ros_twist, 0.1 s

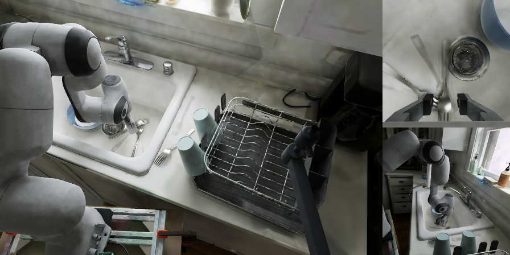R 487 -34 -123, 0 0 -100, 85 52 0, 35. Camera -113 -349 848, 51 2 -86, 4 -100 0

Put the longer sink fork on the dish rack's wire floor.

twist: {linear: {x: 0.003, y: 0.005, z: -0.027}, angular: {x: 0.00, y: 0.00, z: 0.00}}
gripper: {position: 0.034}
